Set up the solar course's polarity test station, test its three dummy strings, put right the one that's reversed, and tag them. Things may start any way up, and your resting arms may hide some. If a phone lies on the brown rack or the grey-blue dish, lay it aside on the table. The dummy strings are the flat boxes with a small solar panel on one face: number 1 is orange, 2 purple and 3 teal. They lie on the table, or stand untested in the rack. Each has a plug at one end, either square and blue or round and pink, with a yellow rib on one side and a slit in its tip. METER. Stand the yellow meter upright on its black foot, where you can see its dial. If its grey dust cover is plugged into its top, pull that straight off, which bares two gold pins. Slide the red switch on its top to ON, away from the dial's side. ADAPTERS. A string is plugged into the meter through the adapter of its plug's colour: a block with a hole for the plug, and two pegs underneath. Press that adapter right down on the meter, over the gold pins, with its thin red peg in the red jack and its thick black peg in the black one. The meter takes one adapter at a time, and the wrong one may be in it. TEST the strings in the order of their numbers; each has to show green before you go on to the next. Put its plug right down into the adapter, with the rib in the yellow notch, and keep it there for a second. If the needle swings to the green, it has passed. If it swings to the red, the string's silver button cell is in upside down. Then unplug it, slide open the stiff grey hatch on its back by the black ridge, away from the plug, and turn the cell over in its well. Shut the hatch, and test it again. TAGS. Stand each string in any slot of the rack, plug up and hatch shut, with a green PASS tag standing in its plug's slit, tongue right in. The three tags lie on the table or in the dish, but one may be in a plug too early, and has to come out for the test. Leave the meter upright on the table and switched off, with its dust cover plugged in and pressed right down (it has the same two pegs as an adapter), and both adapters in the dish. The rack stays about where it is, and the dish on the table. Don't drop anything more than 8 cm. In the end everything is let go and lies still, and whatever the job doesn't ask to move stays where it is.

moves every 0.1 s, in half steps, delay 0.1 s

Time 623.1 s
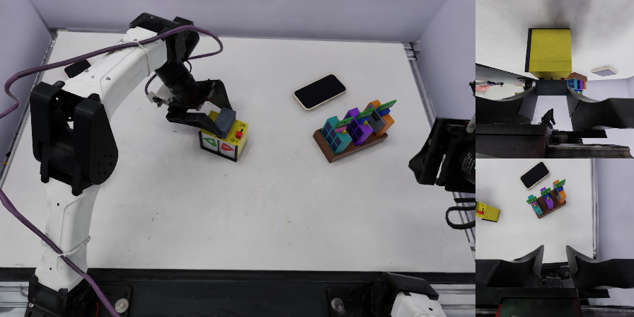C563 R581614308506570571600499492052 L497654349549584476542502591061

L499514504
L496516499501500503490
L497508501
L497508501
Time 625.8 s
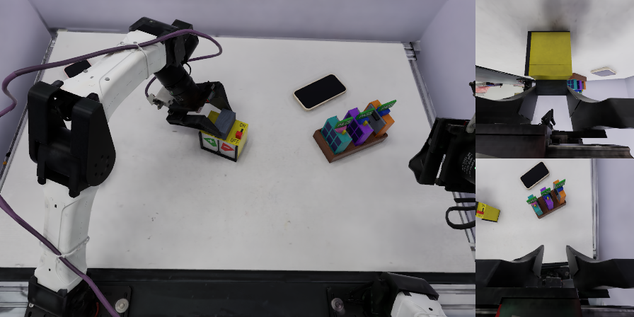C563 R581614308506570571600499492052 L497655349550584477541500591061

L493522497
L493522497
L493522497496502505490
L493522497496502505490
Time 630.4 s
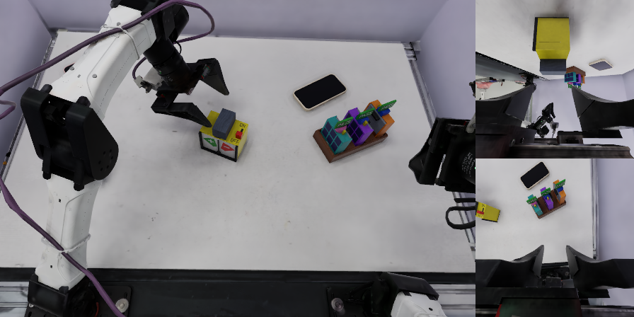C563 R581614308506570571600499492052 L493642350548585476541502591090

hold
hold
hold
hold
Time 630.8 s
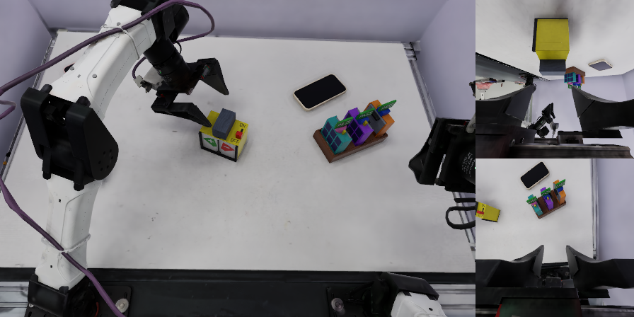C563 R581614308506570571600499492052 L493642351547585477541502591090

hold
hold
hold
hold
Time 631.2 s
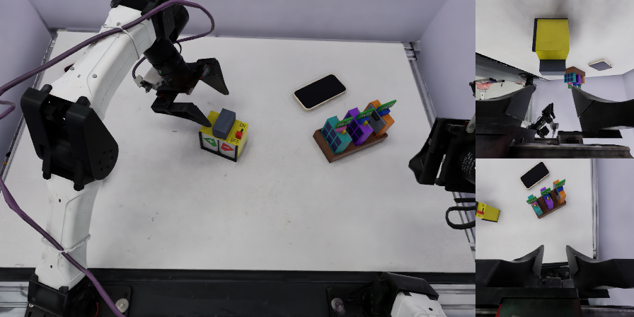C563 R581614308506570571600499492052 L493642351547585477541502591090

hold
hold
hold
hold
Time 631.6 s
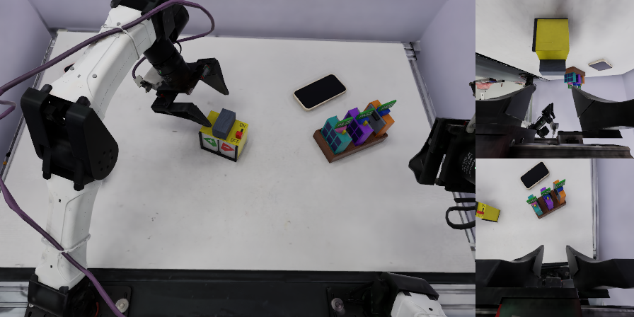C563 R581614308506570571600499492052 L493642351547585477541502591090

done
